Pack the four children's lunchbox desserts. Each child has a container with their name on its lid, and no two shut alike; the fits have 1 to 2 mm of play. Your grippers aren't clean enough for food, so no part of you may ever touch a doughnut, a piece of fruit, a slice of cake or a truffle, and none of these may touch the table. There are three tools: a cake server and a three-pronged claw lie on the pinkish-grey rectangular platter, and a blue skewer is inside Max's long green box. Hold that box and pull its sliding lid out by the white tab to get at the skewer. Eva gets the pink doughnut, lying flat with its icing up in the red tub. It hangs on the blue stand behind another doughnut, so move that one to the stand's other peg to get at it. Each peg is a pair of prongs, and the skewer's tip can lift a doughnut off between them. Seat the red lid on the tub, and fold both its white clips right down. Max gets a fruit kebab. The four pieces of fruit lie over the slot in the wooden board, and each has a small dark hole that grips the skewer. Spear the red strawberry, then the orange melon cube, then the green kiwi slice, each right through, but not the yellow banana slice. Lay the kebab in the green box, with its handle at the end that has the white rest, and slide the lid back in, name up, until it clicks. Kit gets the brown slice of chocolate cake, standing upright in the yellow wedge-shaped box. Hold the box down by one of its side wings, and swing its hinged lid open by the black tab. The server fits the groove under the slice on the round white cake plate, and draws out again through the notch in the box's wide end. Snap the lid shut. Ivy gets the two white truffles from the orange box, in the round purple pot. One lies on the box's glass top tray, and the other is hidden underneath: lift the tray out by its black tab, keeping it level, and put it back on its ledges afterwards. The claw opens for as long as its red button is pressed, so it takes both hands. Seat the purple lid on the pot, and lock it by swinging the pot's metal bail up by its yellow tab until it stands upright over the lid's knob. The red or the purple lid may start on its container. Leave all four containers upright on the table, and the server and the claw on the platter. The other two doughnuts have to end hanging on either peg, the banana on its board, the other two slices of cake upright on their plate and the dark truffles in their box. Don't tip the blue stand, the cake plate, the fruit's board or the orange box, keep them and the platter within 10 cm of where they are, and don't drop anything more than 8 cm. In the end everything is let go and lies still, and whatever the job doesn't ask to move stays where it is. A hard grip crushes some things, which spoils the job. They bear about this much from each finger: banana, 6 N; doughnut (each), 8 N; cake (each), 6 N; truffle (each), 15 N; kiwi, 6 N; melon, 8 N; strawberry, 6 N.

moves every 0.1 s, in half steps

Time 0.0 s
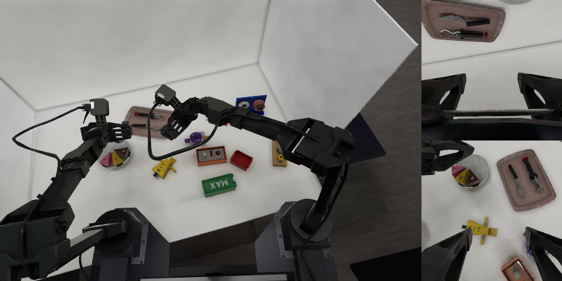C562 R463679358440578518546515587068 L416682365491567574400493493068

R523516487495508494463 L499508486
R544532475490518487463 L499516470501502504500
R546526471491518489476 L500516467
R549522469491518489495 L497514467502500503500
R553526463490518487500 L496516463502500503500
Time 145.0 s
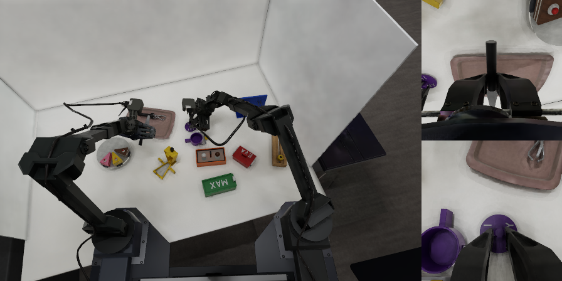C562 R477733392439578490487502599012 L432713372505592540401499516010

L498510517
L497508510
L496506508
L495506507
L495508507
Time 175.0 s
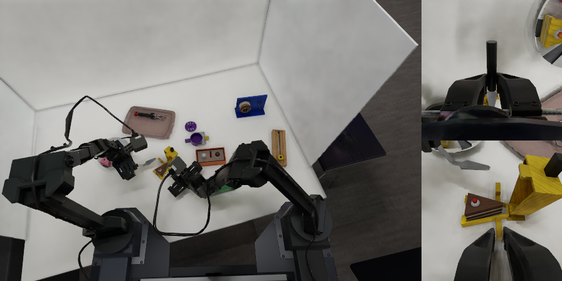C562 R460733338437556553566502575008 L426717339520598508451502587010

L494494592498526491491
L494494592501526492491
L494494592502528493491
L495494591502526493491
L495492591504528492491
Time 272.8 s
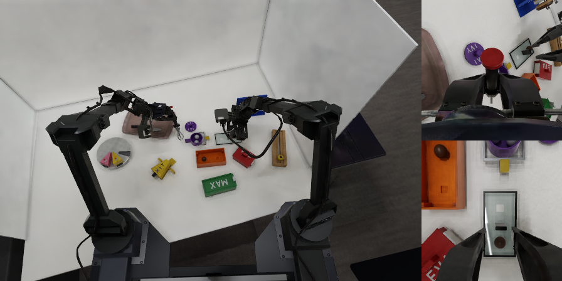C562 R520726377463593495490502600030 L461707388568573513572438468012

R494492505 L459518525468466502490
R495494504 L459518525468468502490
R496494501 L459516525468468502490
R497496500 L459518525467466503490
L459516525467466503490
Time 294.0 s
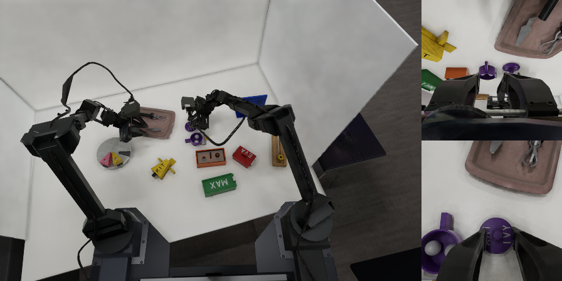C562 R476730393438578493488500599029 L436709373566575508487501599030

R504524492
R505524493
R502522493
R503516495
R503510498
R503506498
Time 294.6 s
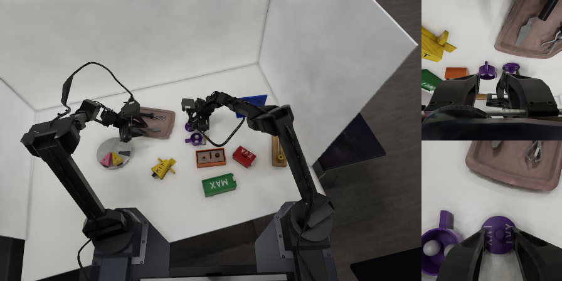C562 R477732392439578492488501599029 L436709373566575508487501599030

R502504499
hold
hold
hold
R500502500498500501477
R500500500498500501477
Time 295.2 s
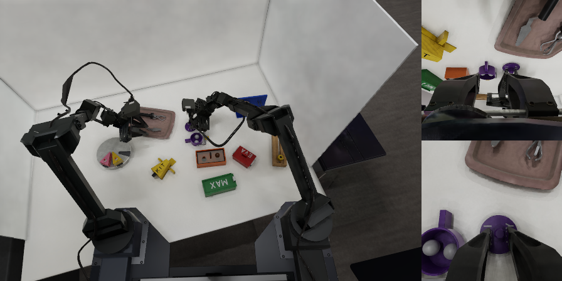C562 R477733392438578492489502599015 L436709373566575508487501599030

R500500500500500500489
R500500500500500500495
R500500500500500500495
R500500500500500500495
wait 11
R502492499 L528510500
R500480500 L557520501
R502472499 L580528495
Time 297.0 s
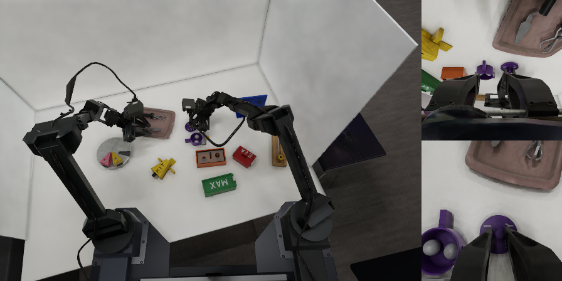C562 R477733392438578491488502599012 L440710374566575510486499599030

R506452488 L587532490
R510434477 L584538490
R512424470 L583538488
R516444456 L578536489
R517466448 L570532488
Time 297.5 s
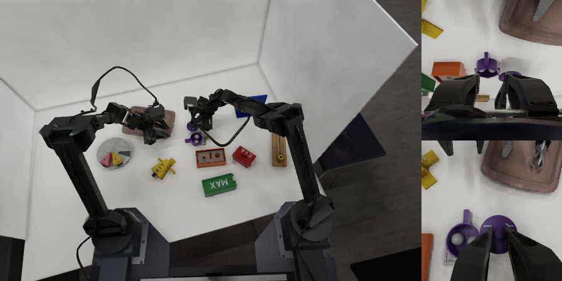C562 R481723386439578491489503599012 L457715374566575510487499599030

R516480449 L558530487
R510484454 L547528488
R505486458 L538524490
R501488466 L530520489
R499494473 L518516488
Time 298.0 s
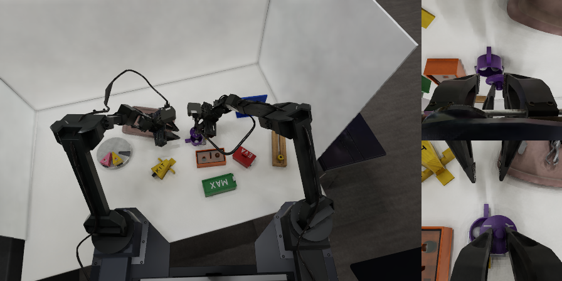C562 R484723379438578492490502599012 L466718374566574510486499599030

R497498477 L508512491
R495500478 L504512489
R498502478 L504510489
R497500480 L504510489
R498500478 L505510491
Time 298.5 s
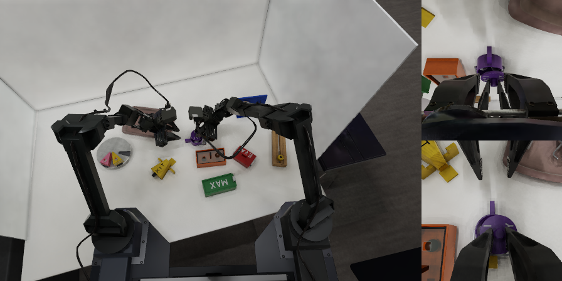C562 R485725377438578492490502599012 L466719373566574509486500599030

R495496484 L504510489
R494492487 L505506493
R494490489 L502502496
R491490489
R494492489
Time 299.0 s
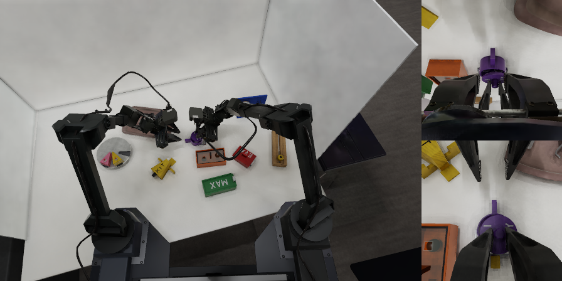C562 R485725376438578492490502599012 L467720372566575508487501599030

R493490491
R495494491
R498496494
hold
hold
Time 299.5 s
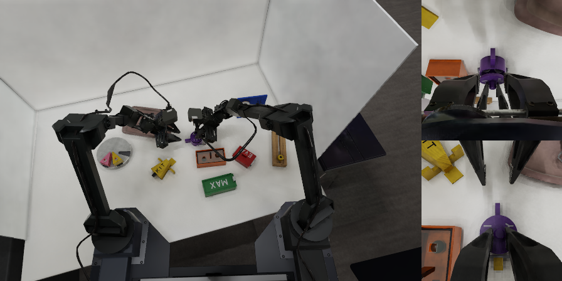C562 R484724375438578492489502599012 L467720372566575508487501599030

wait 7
R499504498
R500510497
R502516499
R502520499
R502520499
R503520495
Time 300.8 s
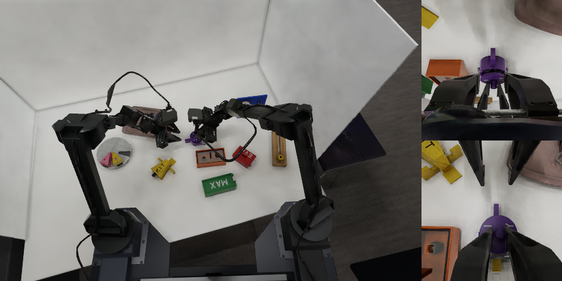C562 R484725375437578493489500599012 L467720372566575508487501599030

R502518496
R502516496
R502516496
R503518495
R503512498
R502508499
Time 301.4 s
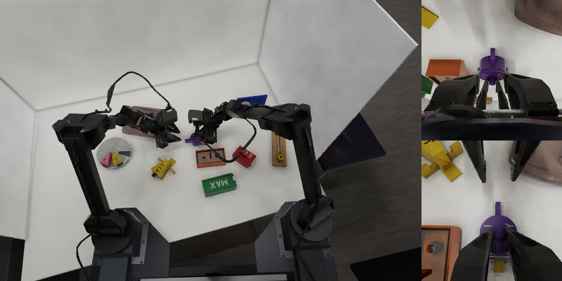C562 R484727374438578492489502599012 L467720372566575508487501599030

R502504499
hold
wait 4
R501500502500500500516 L500500503502500499494
R501500502500500500516 L500500500502500499494
R500500500499500498511
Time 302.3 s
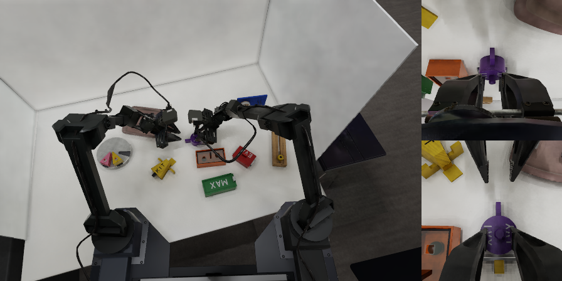C562 R484727374438578491489502599026 L467720372566574508487500599025

R501500502
hold
hold
R515486503 L522518505501500494500
R527478509500502497500 L542532508501500489500
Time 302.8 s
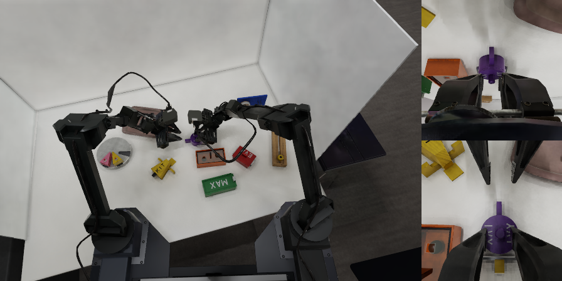C562 R485727374439579491488502599027 L468721372568573509487500599024

R536470510 L550542509500500487500
R528470513 L539530507499500493500
R530486512503502498500 L521516507
R529500508502502493500 L508508507
R529506508504502492500 L504506505
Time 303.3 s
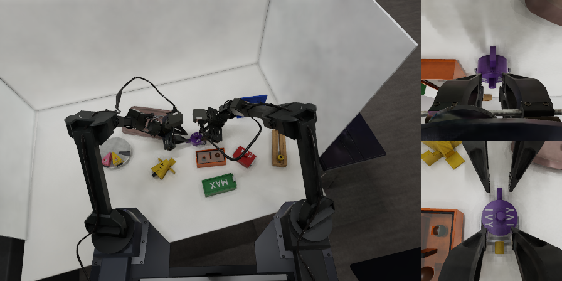C562 R491726375442581491488502599027 L474725373571570509487501599024

R526504507503500495500 L502508503
R523502507502500496500 L502508503
R522502508502502496500 L504506502
R521504507 L503504500
R519506505502502496500
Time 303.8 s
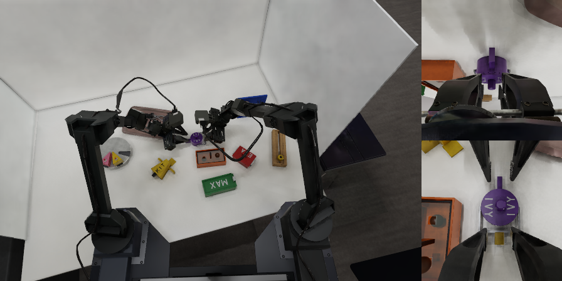C562 R494728375445583492487501599027 L474725373571570509487501599024

R519506505501502494500
R517504502
R512500503
R510498503
R508498504
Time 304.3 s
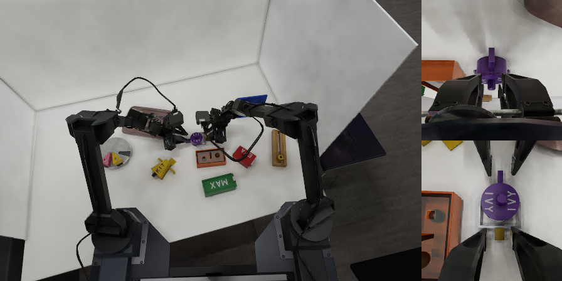C562 R495729375447584492487501599027 L474725373571570509487501599024

R508498504
R504498502
hold
hold
R501496502
R500494503
R497494502
R498496501
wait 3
